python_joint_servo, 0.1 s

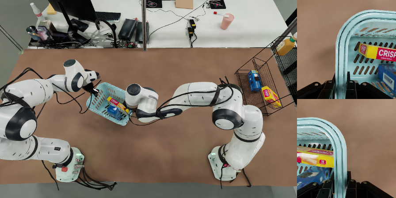R joints 43 27 25 -103 -18 135 103, 285 97 163, 7 13 -99, -45 -88 -14, 23. L joints -6 -7 -12 -146 -14 138 17, 415 371 157, -6 -13 -99, -40 -91 14, 19. Camera -157 -12 1258, 44 -1 -90, -1 -100 0
right.servo_j([0.743, 0.464, 0.438, -1.794, -0.314, 2.351, 1.806])
right.gripper.move(0.023)
left.servo_j([-0.108, -0.121, -0.211, -2.542, -0.238, 2.402, 0.290])
left.gripper.move(0.019)

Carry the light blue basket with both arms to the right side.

right.servo_j([0.751, 0.487, 0.436, -1.778, -0.317, 2.351, 1.810])
right.gripper.move(0.000)
left.servo_j([-0.103, -0.125, -0.208, -2.552, -0.232, 2.404, 0.289])
left.gripper.move(0.000)
